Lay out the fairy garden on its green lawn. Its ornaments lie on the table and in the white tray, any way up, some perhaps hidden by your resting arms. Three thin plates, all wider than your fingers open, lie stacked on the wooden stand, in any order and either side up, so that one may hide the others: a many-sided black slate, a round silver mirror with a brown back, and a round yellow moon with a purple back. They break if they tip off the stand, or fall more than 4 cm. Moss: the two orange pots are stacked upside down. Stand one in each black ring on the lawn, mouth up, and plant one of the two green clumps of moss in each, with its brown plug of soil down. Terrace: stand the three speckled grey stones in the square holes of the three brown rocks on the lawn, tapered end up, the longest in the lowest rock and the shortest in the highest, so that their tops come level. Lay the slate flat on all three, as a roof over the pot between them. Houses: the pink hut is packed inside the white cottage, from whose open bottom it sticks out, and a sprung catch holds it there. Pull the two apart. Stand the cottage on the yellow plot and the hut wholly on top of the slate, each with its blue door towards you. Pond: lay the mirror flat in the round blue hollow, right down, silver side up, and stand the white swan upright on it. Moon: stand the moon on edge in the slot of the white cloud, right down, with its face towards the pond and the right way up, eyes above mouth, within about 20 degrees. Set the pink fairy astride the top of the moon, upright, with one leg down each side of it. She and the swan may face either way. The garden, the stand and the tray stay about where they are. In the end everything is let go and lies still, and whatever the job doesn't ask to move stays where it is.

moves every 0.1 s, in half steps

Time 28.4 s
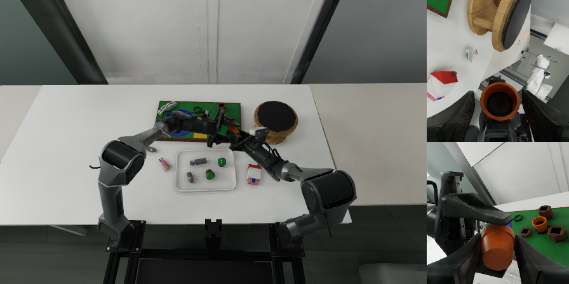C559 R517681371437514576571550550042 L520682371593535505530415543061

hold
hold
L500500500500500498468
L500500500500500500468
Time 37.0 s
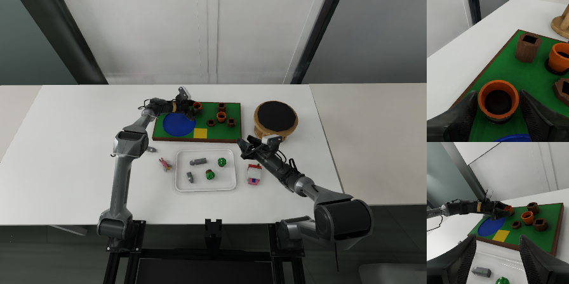C559 R528680362440517578575547547055 L481718429576551540547497412055

R525494514499510494500 L461464469500502504500
R525494514499512492500 L468450453503510512505
R523496514499510492500 L480444437504516518505
R523496514499510492500 L501456420502522526500
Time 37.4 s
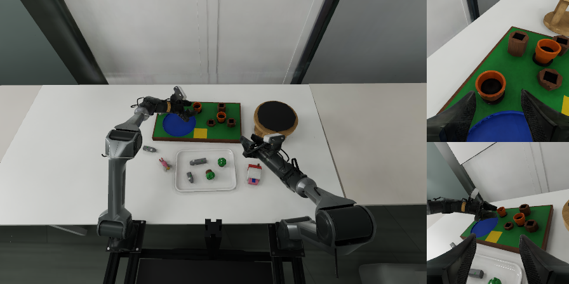C559 R531679364445520581579544543055 L476711423574556537545501411059

R525494514499510494500 L514470408501526532500
R519494510500508496500 L516484428500520526500
R519496510502508496500 L522490426500522526500
R521496510501508494500 L519494420501524530500
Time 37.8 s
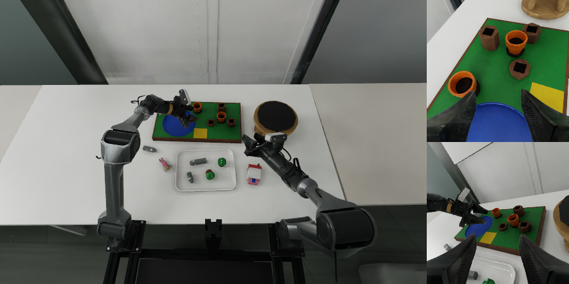C559 R534679365448522583582541540055 L478709411568567529532508406059

R517496509501508494500 L513494437500518524500
R521494510500510496500 L512494435502520526500
R523494512500510496500 L515498424503522530500
R519492512500508498500 L511498441502516524500
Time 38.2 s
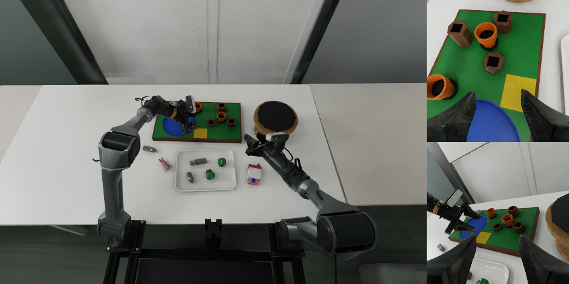C559 R536679365452523584584538538055 L481709399560577521518512402059

R521492512500510496500 L513498439504520526500
R523492512500510496500 L514500431507522530500
R525494512499512494500 L513500419509528535500
R527492514499512494500 L517500414509530535500
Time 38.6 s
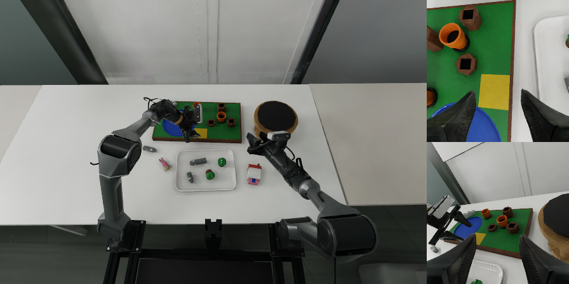C559 R539679366456525586587535534055 L483709388549586516502517402059

R527492514501512494500 L517502416511532535500
R529492514501512494500 L515502418511532535500
R529492514501512494500 L513504423513532533500
R529492514499514494500 L511504423515534533500
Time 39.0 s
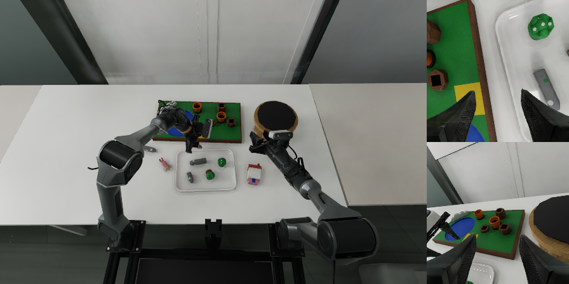C559 R542678367461527588590531531055 L487710374535593513479521405059

R529492514500514496500 L510504425515534531500
R529492514500514496500 L510502427517534531500
R527492514500512496500 L510502431517536529500
R529490514501512494500 L510502433518536527500
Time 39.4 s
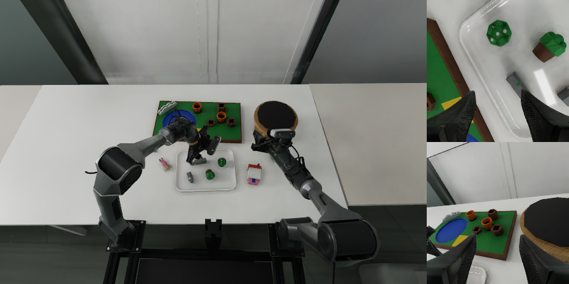C559 R545678369467529590593528526055 L489711362522597515456523413059

R529490514501512494500 L510502435518538525500
R529492512499512494500 L510502435518538525500
R529492512500514496500 L511502437520538522500
R529492512500514496500 L511502439520538522500
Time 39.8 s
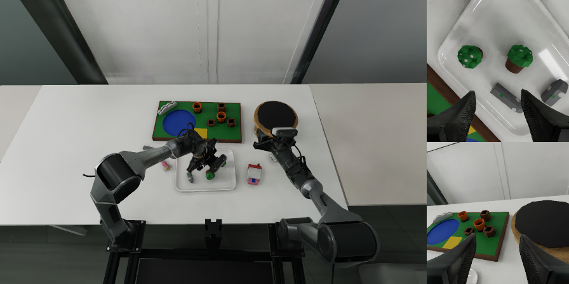C559 R549678370472530591595523521055 L491712351512597520434523428059

R523492510500510498500 L504500459515526515500
R519492508500508498500 L503500466513524513500
R519492508500508498500 L503498468513522511500
R519492508500508498500 L505500465513524511500
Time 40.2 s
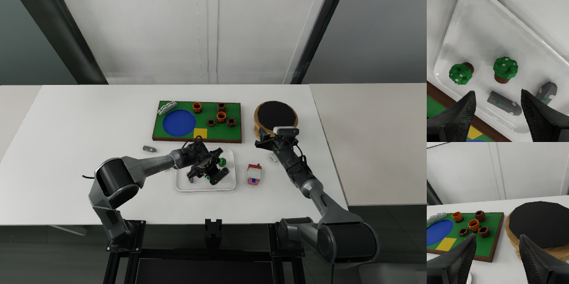C559 R551677371476531592596521518055 L493713344508597525423522440059

R517492507500508500500 L502498476509516507500
R515492507502506500500 L500498482508514505500
R513494507502506500500 L501498484508514505500
R513494507500506500500 L500498482508514505500
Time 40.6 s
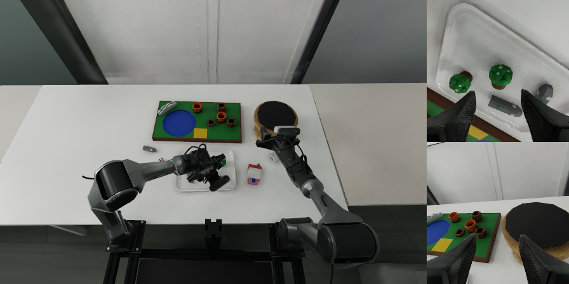C559 R553677371478531592597519517055 L494713341507596528417521448059

R513494507500506500500 L500498482508514505500
R513494507500506500500 L500496482508512503500
R513494507500506500500 L500496482506512503500
R513494507500506500500 L501496486506510503500
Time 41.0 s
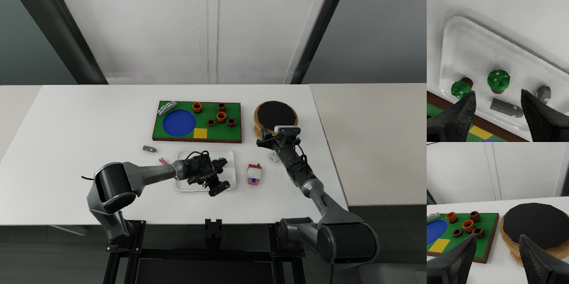C559 R553677371479532593597518515055 L494713338506595530413521454059

R510494505 L497498492504508502500
R508494505 L496498496
R508494503 L496496498
R506494503 L496496498
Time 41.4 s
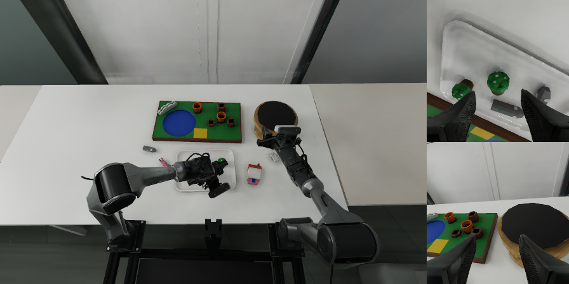C559 R554677372481532593597518514055 L495713337507595531413520456059

R506496503 L496496498
R504496502 L496498500
hold
hold
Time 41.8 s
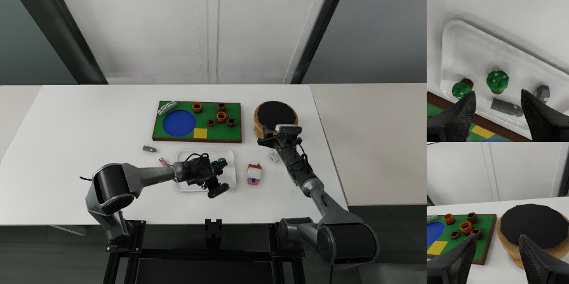C559 R555676372481532593597518513055 L494713337507595532412521457059

hold
hold
L503518506502500502500
L503534512504500504500
L505544514
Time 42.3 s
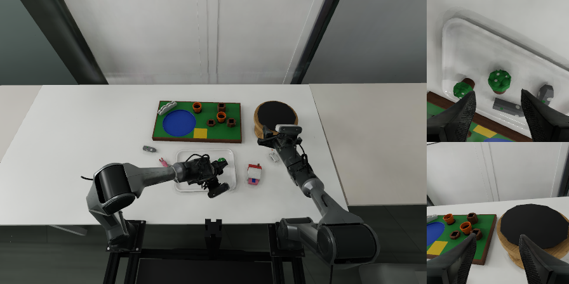C559 R555676372481532593597518513055 L495714339507594534412522458059

L503544510502500504500
L501538508
L501534506
L499532506
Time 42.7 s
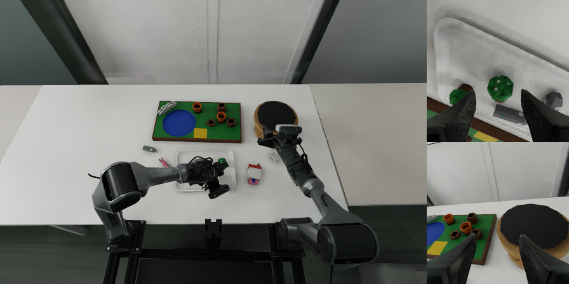C559 R555676372481532593597518513055 L495718340507593535411522460059

L499530506
L499530506
L497530506
L495528508498498504500
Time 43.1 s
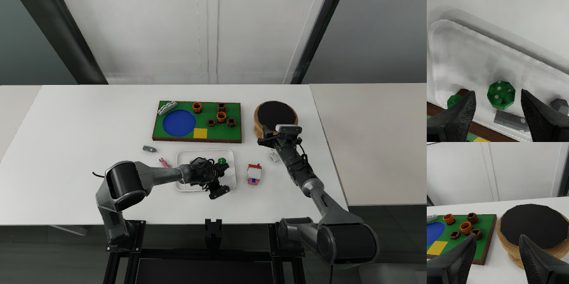C559 R555676372481532593597518513055 L496721340508593535411522460059

L495522506
L494516505
L496512502
L496512502
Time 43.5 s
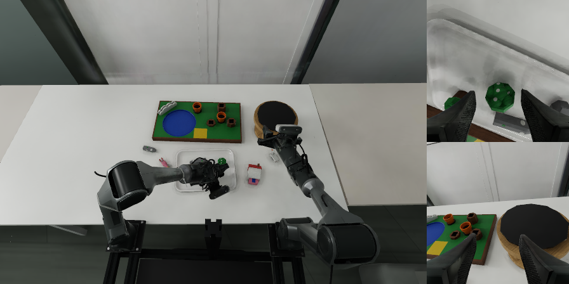C559 R555676372481532593597518513055 L496723340507594535411521460059

L496512502
L496508504
L498504502
hold
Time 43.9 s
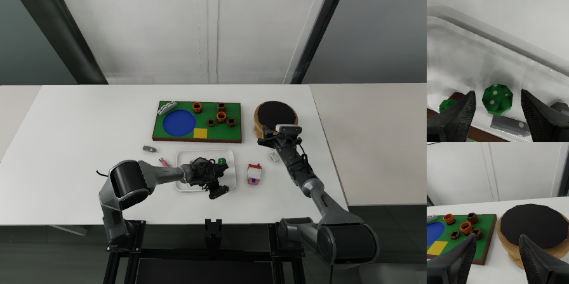C559 R555676372481532593597518513055 L495724341505594534411520459059

hold
hold
L502500500500500500464
L502500500500500500464
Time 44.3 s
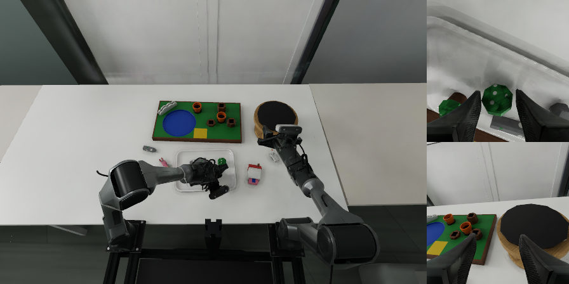C559 R555676372481532593597518513055 L495724341505594534411520459041

L502498500500500500478
L502498500500500500486
L502498500500500500486
L500500500500500500486
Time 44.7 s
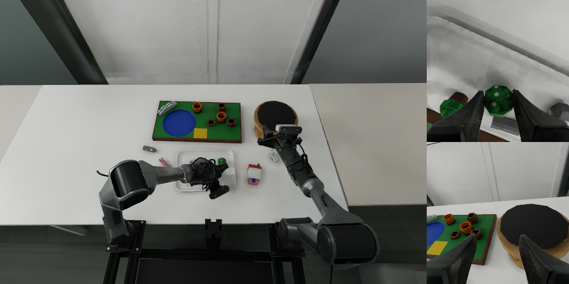C559 R555676372481532593597518513055 L495724341505594534411520459037

R494504499498500502505 L500498500
R490508497494498505505 L500496500502500498490
R479516494488498505500 L500484500
R469520491485496507500 L498474500502500496490
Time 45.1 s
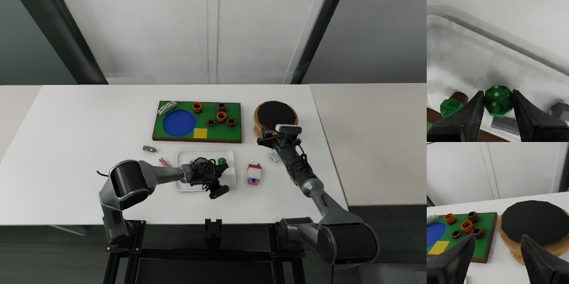C559 R554678371481535592597521512059 L495724341506594535411521459037

R463524487482494506500 L496458504
R465524487481494508500 L499446506500498496490
R465526487481496508500 L494446521493490491490
R465526485480496506500 L491450533489484485490
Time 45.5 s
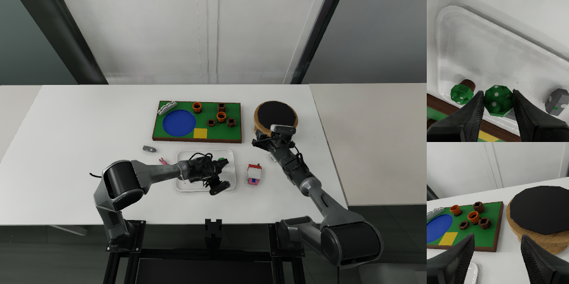C559 R549681370478542588596527511059 L496718343507594534412522458037

R463528485480494502500 L489460553486478475490
R465528485478496504500 L487468563483474469490
R465530487478496504500 L486474571483472465490
R465532487478496500500 L492474575485472461490
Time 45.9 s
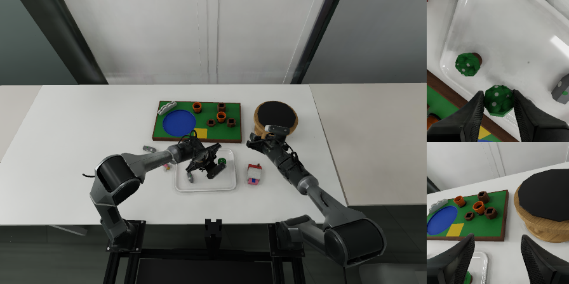C559 R543684367475551582594532509059 L492714354517595526426530440037

R465534485478496498500 L497476577487472461490
R465534485478496498500 L497480577487470461490
R465536485478498498500 L495482577485470461490
R465536485476498498500 L493482579485470461490
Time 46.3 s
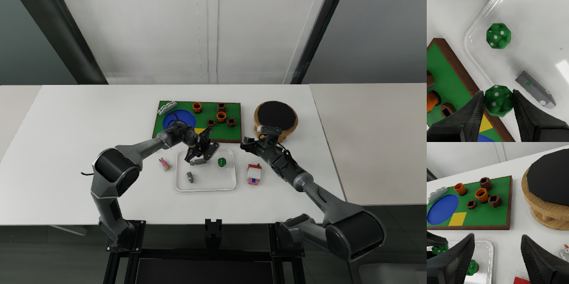C559 R537689365474560576594532507059 L490711367532592522445537426037

R464536483476500496500 L493482579485470461490
R464536483476500496500 L493482577485470463490
R464536483477502494500 L492482573483470463490
R464536483479500492500 L492482573483470463490
